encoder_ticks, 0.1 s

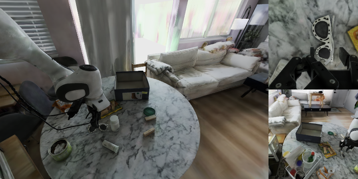R joints -20 12 5 -139 4 150 33, 460 -116 61, -5 7 -100, 79 61 1, 55. Camera 239 -525 582, 68 47 -57, 57 -82 0
1819,2189,2103,462,2098,3752,2418,55

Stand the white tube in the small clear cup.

1732,2175,2094,553,2211,3553,2305,54
